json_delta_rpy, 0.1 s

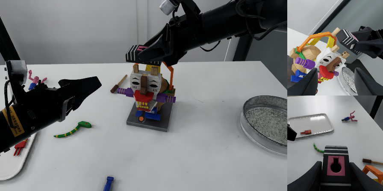R 395 -29 265, 25 84 -49, 96 -27 3, 32. L 311 91 229, 73 -68 -7, -46 -56 70, 48. Camera -2 -21 470, 76 1 -65, 0 -100 -1

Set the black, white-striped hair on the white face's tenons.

{"right": {"position": {"x": 0.2, "y": 0.0, "z": 0.4}, "grip": 0.00}}
